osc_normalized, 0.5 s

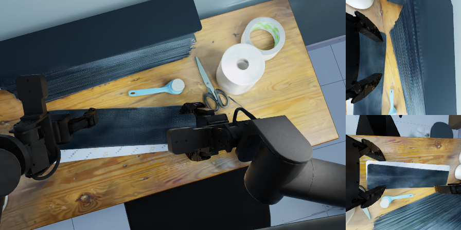R 263 -5 15, 25 37 -90, 97 -17 20, 86. L 383 259 34, 40 -14 -91, -20 -98 7, 105. Camera 178 52 875, 15 -4 -99, -28 -96 0

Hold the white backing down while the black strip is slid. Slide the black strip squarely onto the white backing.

[0.000, 0.000, 0.000, 0.000, 0.000, 0.000, -0.62, 0.062, -0.314, -0.043, 0.068, -0.013, -0.012, -1.00]
